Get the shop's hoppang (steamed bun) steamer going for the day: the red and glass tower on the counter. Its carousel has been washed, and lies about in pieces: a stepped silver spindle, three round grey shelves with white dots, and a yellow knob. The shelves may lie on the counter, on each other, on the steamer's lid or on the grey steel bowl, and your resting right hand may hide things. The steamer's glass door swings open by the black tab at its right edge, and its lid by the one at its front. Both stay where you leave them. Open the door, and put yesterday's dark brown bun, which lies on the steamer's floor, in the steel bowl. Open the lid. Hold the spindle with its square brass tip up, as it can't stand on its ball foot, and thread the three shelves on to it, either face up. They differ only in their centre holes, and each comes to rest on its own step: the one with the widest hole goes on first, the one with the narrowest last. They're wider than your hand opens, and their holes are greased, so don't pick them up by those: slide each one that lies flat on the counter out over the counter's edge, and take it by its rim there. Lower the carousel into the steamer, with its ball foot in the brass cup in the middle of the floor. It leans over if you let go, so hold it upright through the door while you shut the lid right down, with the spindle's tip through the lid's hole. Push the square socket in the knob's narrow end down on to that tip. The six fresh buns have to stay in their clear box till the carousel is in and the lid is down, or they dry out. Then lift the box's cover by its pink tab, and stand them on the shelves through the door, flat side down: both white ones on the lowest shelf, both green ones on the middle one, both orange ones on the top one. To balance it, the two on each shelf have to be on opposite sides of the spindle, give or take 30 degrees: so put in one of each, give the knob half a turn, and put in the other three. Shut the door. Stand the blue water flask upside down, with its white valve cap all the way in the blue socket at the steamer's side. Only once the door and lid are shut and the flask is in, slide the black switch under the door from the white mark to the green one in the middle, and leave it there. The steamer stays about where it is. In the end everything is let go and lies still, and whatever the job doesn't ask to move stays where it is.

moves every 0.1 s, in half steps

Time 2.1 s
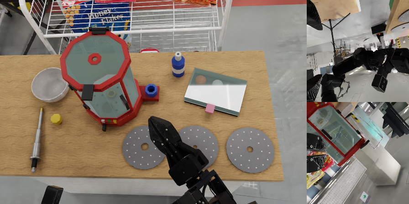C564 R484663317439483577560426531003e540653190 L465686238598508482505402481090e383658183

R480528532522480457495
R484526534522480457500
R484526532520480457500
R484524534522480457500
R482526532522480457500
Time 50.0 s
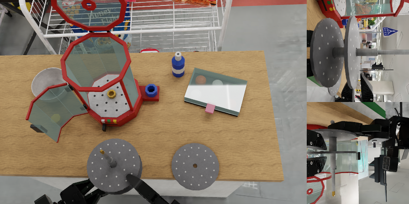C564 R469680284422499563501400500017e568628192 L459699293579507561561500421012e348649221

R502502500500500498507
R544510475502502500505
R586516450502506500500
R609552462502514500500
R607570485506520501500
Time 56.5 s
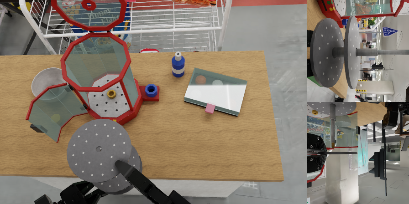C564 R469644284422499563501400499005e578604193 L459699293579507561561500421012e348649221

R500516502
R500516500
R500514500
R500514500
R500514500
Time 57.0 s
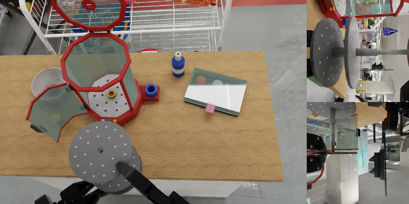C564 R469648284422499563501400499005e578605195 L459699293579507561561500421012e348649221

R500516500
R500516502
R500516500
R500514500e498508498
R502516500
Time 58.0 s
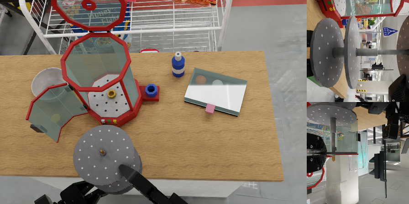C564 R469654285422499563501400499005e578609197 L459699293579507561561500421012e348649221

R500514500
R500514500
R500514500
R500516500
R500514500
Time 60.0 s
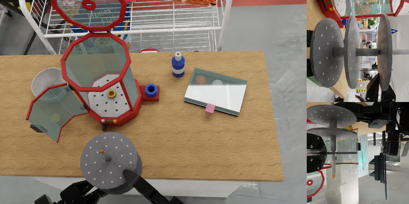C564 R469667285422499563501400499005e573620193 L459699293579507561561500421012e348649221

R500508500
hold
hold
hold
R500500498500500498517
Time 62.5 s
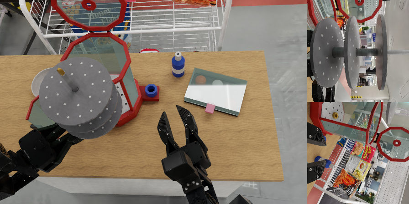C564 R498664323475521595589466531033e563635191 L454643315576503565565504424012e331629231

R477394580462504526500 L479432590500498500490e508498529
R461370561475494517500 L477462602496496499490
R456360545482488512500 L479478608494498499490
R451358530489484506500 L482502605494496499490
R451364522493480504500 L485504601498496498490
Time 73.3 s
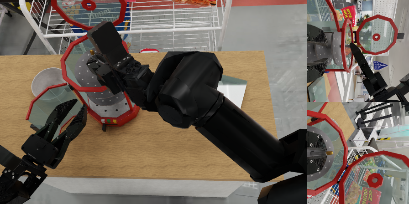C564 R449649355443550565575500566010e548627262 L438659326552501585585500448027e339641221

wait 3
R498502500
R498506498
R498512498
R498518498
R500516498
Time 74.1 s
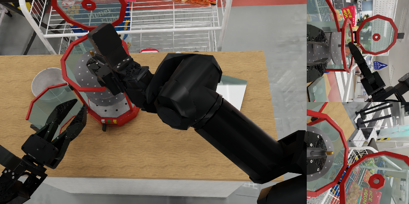C564 R448650355443550565575500566010e548627261 L438659326552501585585500448027e339641221

R500516498
R500518498
R502518498
R502512498
R502510498
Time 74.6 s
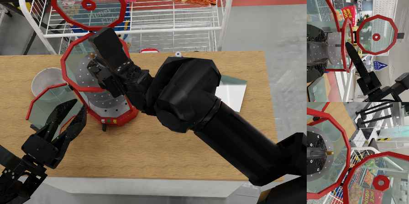C564 R448652354443550565575500566010e548628261 L438659326552501585585500448027e339641221

R502506500
R502504500
hold
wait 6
L511498522500486500500
L523498542500472500500
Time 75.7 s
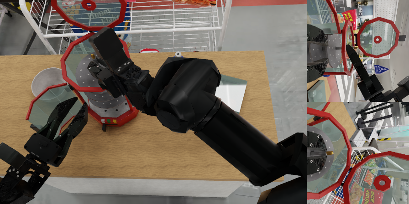C564 R448653354443550565575500566010e548628261 L439660330546502589589500454027e342644222

L534490548500468498500
L534494550500468498500
L532492559502474498500
L531496565500482500500
L522496571500488500500
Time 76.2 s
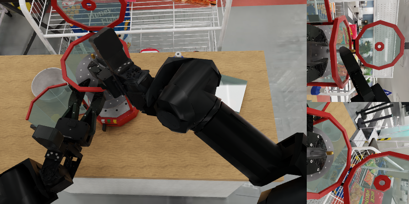C564 R448653354443550565575500566010e548628261 L447660344524502597597500476027e362656229

L520494571502494500500e561516533
L512496561e545510524
L505496546
L501496524500498500473
L500496508500498500473
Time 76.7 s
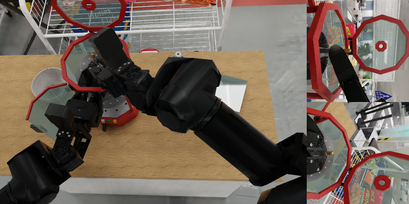C564 R448653354443550565575500566010e548628261 L449659355522502597597500478020e371658235

L500498502500500500481
L504498499500502500495
L504498499500502500495
L504498499500500500495
L504498499500504500495
L504498499500508500495
R500500498498500502524 L504498499500512500495
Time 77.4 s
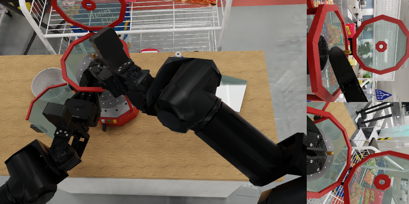C564 R449653355443550565575500566010e548628261 L449659355524502597597500476006e370657235

R500500498498500502524 L504498499500512500495
R500500500500500500521 L504498499500506500495
R504502501500500500509
R520458486
R535416473
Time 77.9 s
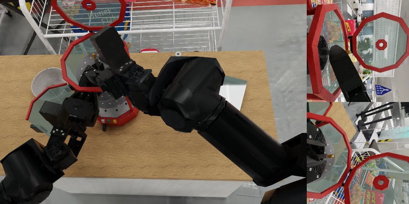C564 R449651352442551563575502567032e549628260 L449659355529502596596500471006e367656235

R533382504504504497467
R523384532501506496467
R515384546498510498476
R516384548495512497494
R513386544493518495500
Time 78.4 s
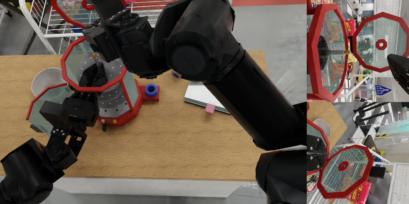C564 R454619358448554566579502561000e544611273 L449659355528502596596500472006e367656235

R513382546491524496500e444412558
R508392553489526494500
R511400565490528492500
R509412578490526490500
R509420586490526490500
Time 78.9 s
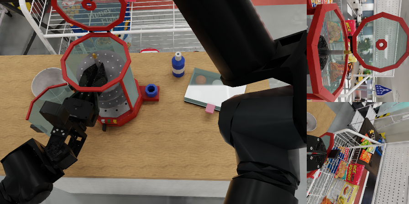C564 R454592373466562571591501542000e527585284 L449659355528502596596500472006e367656235

R499456588495518493500
R488488586498508498500
R494508562498506498500e450442494
R500502541498506498500e464454491
R509502523
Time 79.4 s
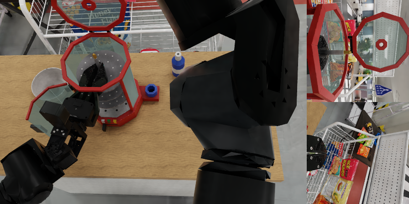C564 R450588388470564571593501538000e512568284 L449659355528502596596500472006e367656235

R510504508
R509504504
R507504503
R507504503
R507504503
R507504503
R507504503
R505504503
R504504501
R504504501
R502502502
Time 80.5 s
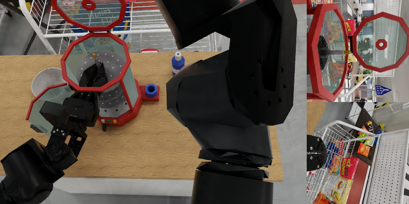C564 R451589389472564571593500537000e511567284 L449659355528502596596500472006e367656235

hold
R504502501
hold
hold
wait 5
R501528514 L498500500
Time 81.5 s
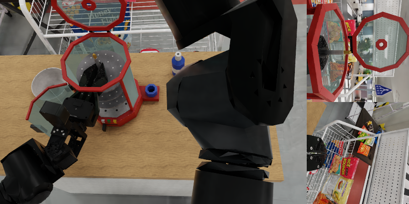C564 R451589390472564572593500537000e512568284 L449659355529502596596500471006e367656235

R501556528 L496500501
R502552487497498496500
R498526439495496497500
R487500405496490499500
R484506389493488497500
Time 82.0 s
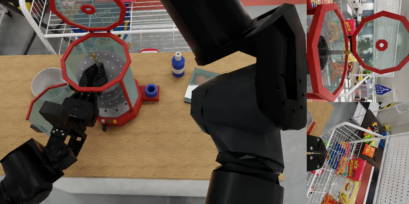C564 R452596381472566569593500538000e519577285 L449659355529502596596500471006e367656235

R486516387493488495500
R487524391493488495500
R487536394493488495500e560526484
R490548396493490495500e563516479
R493564402493490493500
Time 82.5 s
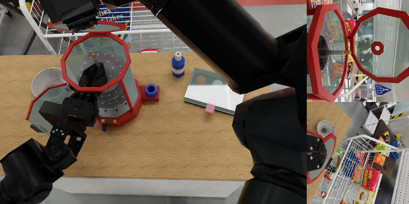C564 R450604352468572561589500546000e534586282 L449659355529502596596500471006e367656235

R489574404491488494500
R491586414491488494500
R493590424491488494500e541516480
R494588440491490494500e535506481
R500578457495492493500
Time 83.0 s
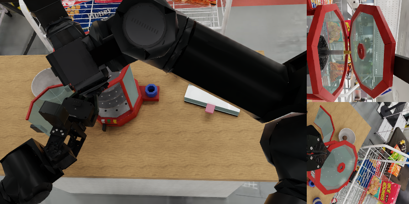C564 R448624333467578553584500554000e543592278 L449659355529502596596500471006e367656235

R498558470495494495500
R498542478495496497500
R498518492
R499510496e505492497
Re506488499
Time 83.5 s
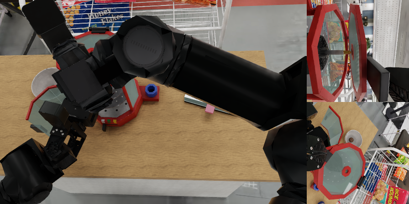C564 R448631330467580550583500556000e544595277 L449659355529502596596500471006e367656235

hold
hold
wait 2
R500506500
R500510498
R499512496498498500500
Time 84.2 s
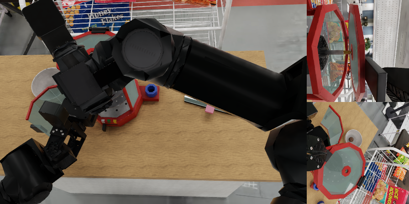C564 R448632329467580550583500556000e545595277 L449659355529502596596500471006e367656235

R499516494
R501518496
R501514496498498498500e504492499
R501514496e504488499
R502512498
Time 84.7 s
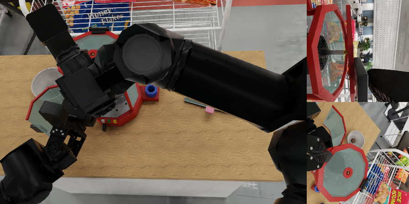C564 R448635329466580549582500557000e545594276 L449659355529502596596500471006e367656235

R502514498
R499514496498498498500
R499516496
R499516496
R499518496
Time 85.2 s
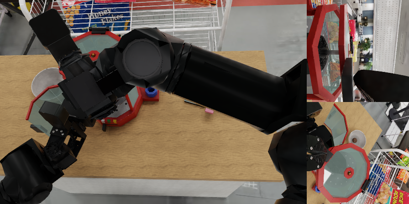C564 R448638328466581548582500557000e546595276 L449659355529502596596500471006e367656235

R499518494498498498500
R499516494
R499516496
R499520496498498498500
R499518496
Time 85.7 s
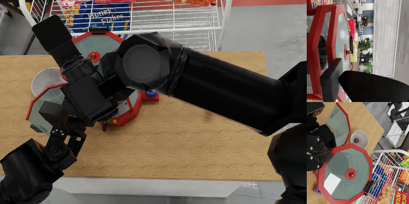C564 R448641328467582547581500558000e546597276 L449659355529502596596500471006e367656235

R500516498
R500518498498498498500
R499520496
R500500500500500500500
R500500500
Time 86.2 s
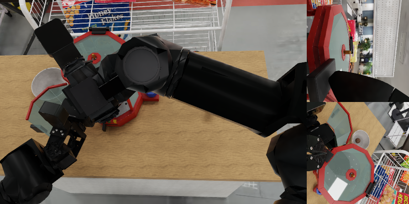C564 R448643328467582547581500559000e545598276 L449659355529502596596500471006e367656235

R498496502
hold
hold
hold
R500504498 L500500498
R500510498498498500500 L499500496
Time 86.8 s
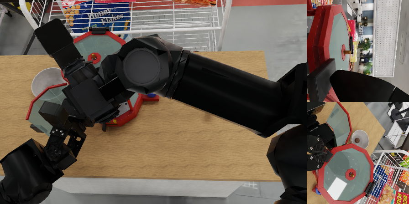C564 R448643328466582547581500559000e546598276 L449659355529502596596500471006e367656235

R499510496
R502512498
R499514496
R499512496498500498500
R501516494
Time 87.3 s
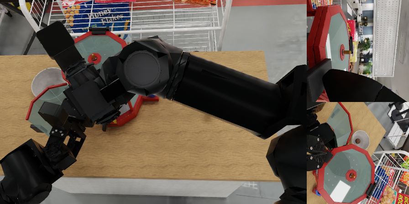C564 R448645328466582547581500559000e546599275 L449659355529502596596500471006e367656235

R501520494497498496500
R500522492
R500500500500500500500
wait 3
R503488495 L500500500500496500519
R507476493 L500500500500494500519
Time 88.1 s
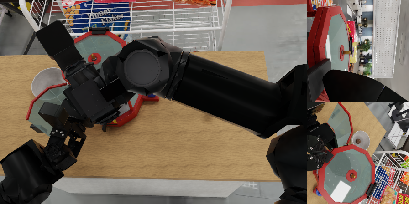C564 R448644327466582546581500559000e546598275 L448659355527502596596500473007e367656235

R537478491506504501500 L502502500500492500516
R565486487511506504500 L502508498500490500507
R585522487513512506500 L496512460498494500500
R591550488518518509500 L491512424
R593570484520522508500 L480514398496514503500
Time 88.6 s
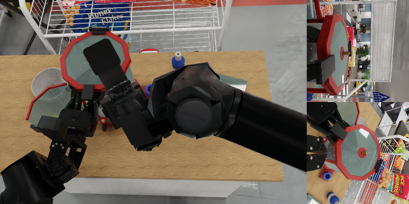C564 R465646327468575558586498550000e562602261 L446657348521500598598499479023e367657230

R586572483520522508500 L472514387496526503500
R581580486520524506500 L461518396498534502500e393450423
R578586491520528506500 L465518405498538500500e401440432
R573596490518526507500 L456540403496532503500
R572600492517526505500 L459554394497528505500
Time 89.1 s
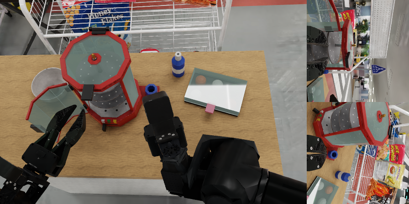C564 R489667327482556581597495525000e575609235 L437660319550499586586500450023e340643213

R577602497517526505500e502544449 L451572397495526505500
R581604498517524505500e495550456 L439580406493526505500
R584598504517522503500 L419586428489526508525
R584598504517522503500 L406584445488526511525
R586596503517520503500 L394582480489528514519
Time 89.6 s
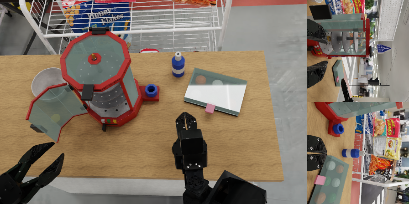C564 R509689329497539592600497504000e573621227 L420676300571506570570499429043e327627209

R588598503517518503500 L391580505487530517508e484470511
R582586504515516501500 L399572548487530519500e496494523
R572576502512514500500 L410568573488528521500
R551550502510510500500 L437554602490528522500
R537534501506508501500 L456548619490528522500
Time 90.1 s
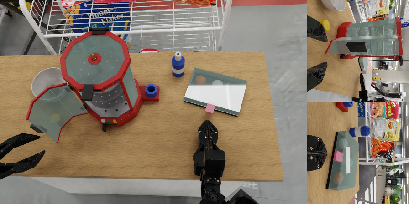C564 R526706330507528596600500492000e566633224 L400694314586528544546499411047e328628218

R517514503 L478528618493524518500
R505504503 L490522606495520515500
L498518572496514511500
L498512551496508509500
L496512521497504505500
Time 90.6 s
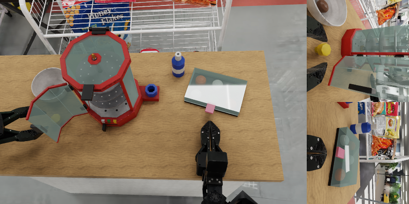C564 R527708330509528596600500491000e565635223 L398699332587538530532500405047e339636236

L498504509
L498508498
L500506498
L500506498
L498506498
L498506498
L500506498
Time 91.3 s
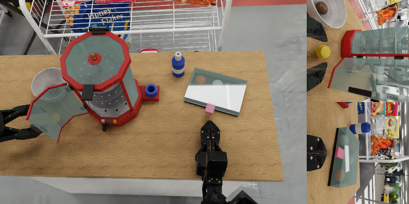C564 R527708330509528596600500491000e565635224 L398699333587538530532500405047e339636237

L500506498
L500506498
L500506498
L500504498
L500504498
L498504498
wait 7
R501508528 L504506501500480500496
R503518556 L509510502500462500500
R509474555498502498500 L514518487498460498500
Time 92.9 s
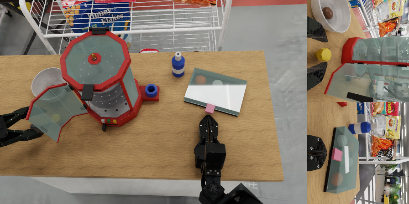C564 R527709337508528596600500491000e564635226 L399701335580538546549500413045e336635231

R512428538 L514516489499460496500
R511394545496500501500 L517518495500468498500
R511386555495498503500 L520520500500476498500
R521388573495498503500 L522518510500488498500
R523404583494500501500 L523522512
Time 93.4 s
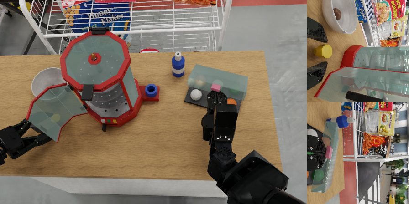C564 R532687350509535593600500491000e571622231 L403706335569537562567499426044e336637224

R530424598496500501500e501482526 L511512512500500502474
R535440607496500501500e490498534 L503502505502500502474
R549470613494502501500 L498498502502500500480
R549488617494502499500 L498500500500498500488
R536498526498500498500 L491452504500514500488
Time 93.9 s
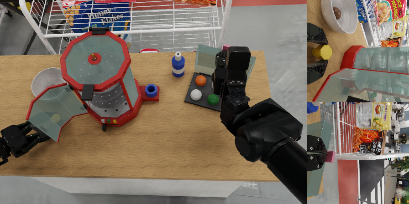C564 R540677375507539592600500492000e568621240 L405706335571538560565499424031e337638226

R517496433502498500500 L481404508500532500488
R506550395506488501540 L481370536504528501490
R499588400511478502540 L497368545506522501490e483464530
R514610397508478498540 L516370540506520501490e494474530
R526594403512482498523e496534448 L515370544506516501490
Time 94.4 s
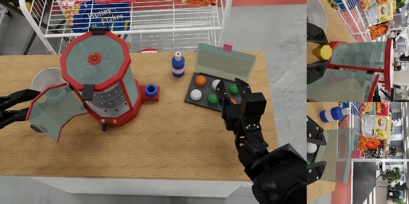C564 R542689354493529595600501507040e573621228 L404678342582538543546499411031e332628233

R522578416510484500511e490540457 L522368538506516501490
R522572426508486500505 L525370536505514503490
R519544451508490498500 L536370528505512503490
R515536462504494497500 L543370524506512501490
R506518480 L560382515504512501490e519488547
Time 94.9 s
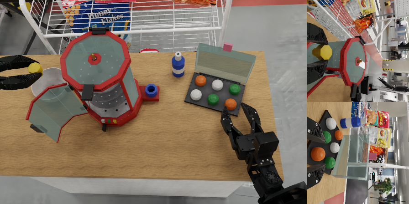C564 R545701341483522596599500517047e570628221 L413648349586540533536501407031e333621245

R504514491 L574390512504510501490e527492554
R499506496 L597404507504512499490
R499504496 L605424508502512498490
R500504498 L620450509499516496490
R500504498 L621464515497518496490
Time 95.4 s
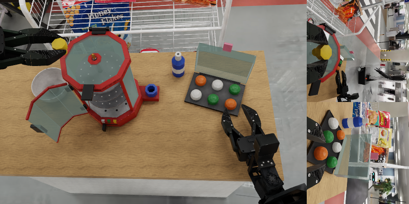C564 R546702340483522596598499517047e570629221 L438630351590538523525500403031e344621260

R499504496 L590496513498514498490
R499502496 L557518511500508498490e546518528
R499502496 L530534508e530524508
R499504496 L523532504
R500504498 L509522504
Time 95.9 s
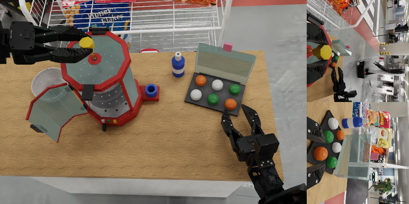C564 R545701340483522596598500517047e570629221 L451634353591537517519499402031e354624267

R500504498 L507518503
R499504496 L503508504
R499504496 L500504502
R499504496
R500504498
R500504498
R499504496
R499504496
R500504498
R500504498
R500504498
R500504498
R499504496
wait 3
L498506502500496502490
